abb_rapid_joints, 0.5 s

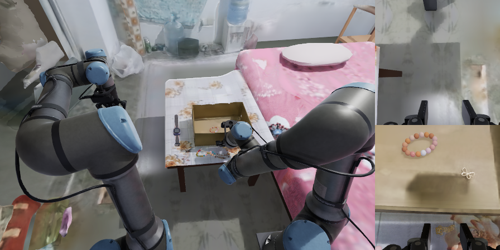R joints -57 -108 -136 -4 78 30, 521 -193 31, 45 1 -89, 2 -100 -1, 37. L joints -73 -110 -78 -95 93 197, 577 359 242, -26 0 -97, 1 100 0, 44. Camera -109 42 909, 68 -3 -74, -8 -100 -3
T_ROB_R: MoveAbsJ [-56.6,-108.0,-135.7,-3.9,77.8,29.7], vmax, fine, tool0;
T_ROB_R: g_MoveTo 37.5;
T_ROB_L: MoveAbsJ [-72.9,-110.2,-78.3,-94.9,93.0,196.7], vmax, fine, tool0;
T_ROB_L: g_MoveTo 44.2;

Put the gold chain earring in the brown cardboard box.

T_ROB_R: MoveAbsJ [-56.8,-109.3,-135.4,-2.9,77.8,29.5], vmax, fine, tool0;
T_ROB_R: g_MoveTo 37.8;
T_ROB_L: g_MoveTo 45.0;
